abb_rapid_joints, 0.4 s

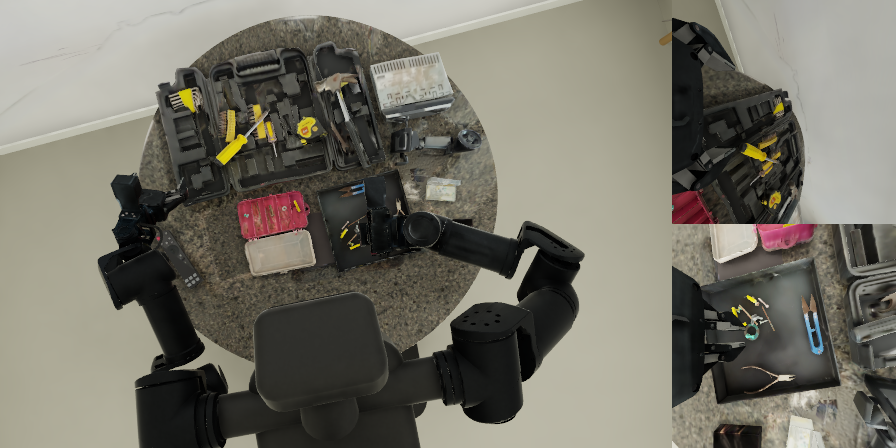R joints -15 -47 60 -112 -119 27 -77, 232 -148 47, -1 1 -100, -11 -99 0, 20. L joints 10 8 16 -114 -12 47 -40, 460 324 144, 77 -24 -59, -28 -96 2, 107. Camera 194 -41 1270, 7 -2 -100, -18 -98 0
T_ROB_R: MoveAbsJ [-15.0,-47.1,59.8,-112.3,-119.2,26.6,-76.6], vmax, fine, tool0;
T_ROB_R: g_MoveTo 20.0;
T_ROB_L: MoveAbsJ [9.6,8.0,15.6,-114.2,-11.6,46.7,-40.2], vmax, fine, tool0;
T_ROB_L: g_MoveTo 106.6;

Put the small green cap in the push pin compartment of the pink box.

T_ROB_R: MoveAbsJ [-15.4,-44.9,61.1,-107.0,-116.3,27.6,-73.0], vmax, fine, tool0;
T_ROB_R: g_MoveTo 19.6;
